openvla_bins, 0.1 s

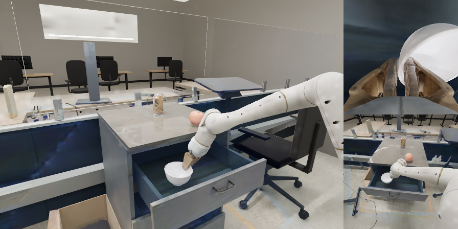R 65 250 907, -42 84 34, -64 -1 -77, 5. Camera 350, 1 -96 -28

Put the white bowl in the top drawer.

128 130 129 128 128 128 0
